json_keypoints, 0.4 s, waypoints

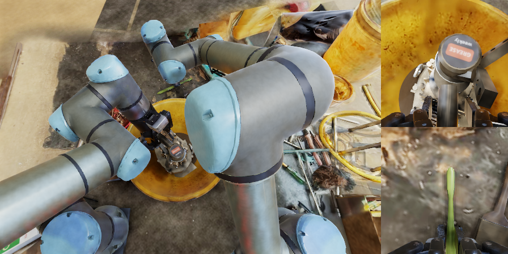R 594 89 16, 8 -15 -99, -87 -49 0, 15. L 274 99 133, -23 -34 -91, -82 57 -1, 44. Camera 68 14 747, 39 0 -92, 1 -100 0
{"right": {"points": [584.0, 106.9, 134.5, 609.1, 97.5, 16.2, 578.7, 80.6, 16.2]}, "left": {"points": [301.4, 139.0, 243.1, 248.0, 116.8, 133.2, 300.3, 80.6, 133.5]}}

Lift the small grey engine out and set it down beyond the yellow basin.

{"right": {"points": [584.0, 107.1, 135.6, 603.0, 94.6, 17.3, 585.5, 84.8, 17.3]}, "left": {"points": [301.4, 139.0, 239.1, 252.5, 113.8, 129.2, 295.8, 83.6, 129.5]}}
